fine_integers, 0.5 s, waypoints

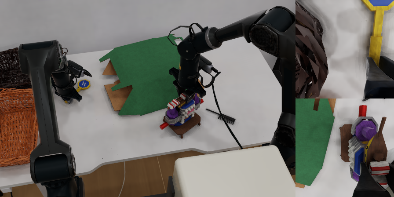R 264 -101 157, -1 -1 -100, -86 -51 1, 26. L 448 311 17, 18 4 -98, -67 -73 -15, 15. Camera -399 157 989, 63 -12 -77, -19 -98 0
26384,-10089,15706,27205,-15464,-29,2565,44842,31113,1680,-28194,11141,-2373,1474

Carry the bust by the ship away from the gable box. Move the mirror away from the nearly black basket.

26638,-9790,17502,27269,-15712,-5,0,43923,31036,5846,-28329,10750,-2392,0
